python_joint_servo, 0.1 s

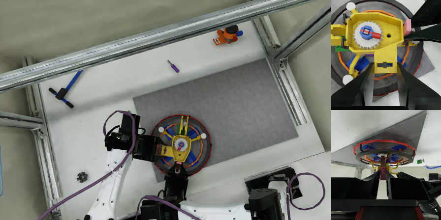R joints 80 123 99 -75 28 -72, 172 37 95, 44 -24 -86, 44 90 -3, 17. L joints -24 104 73 -61 26 -87, 248 80 102, -18 -41 -90, -90 44 -2, 37. Camera 233 70 956, 18 -5 -98, -28 -96 0
right.servo_j([1.391, 2.152, 1.724, -1.311, 0.484, -1.262])
right.gripper.move(0.017)
left.servo_j([-0.424, 1.810, 1.282, -1.065, 0.459, -1.523])
left.gripper.move(0.037)

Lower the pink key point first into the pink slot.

right.servo_j([1.397, 2.114, 1.691, -1.280, 0.490, -1.284])
right.gripper.move(0.000)
left.gripper.move(0.000)
